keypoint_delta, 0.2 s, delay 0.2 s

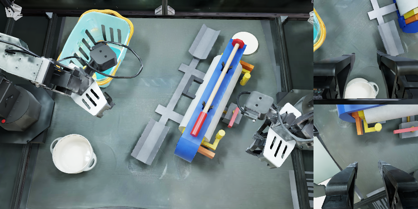R 231 654 148, -35 94 4, 55 17 82, 34. L -141 649 263, 37 92 12, 64 -17 -75, 35. Camera 855, -1 93 36, 100 1 0

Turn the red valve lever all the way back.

R499494501492495495497499502 L500500500503499497497500504
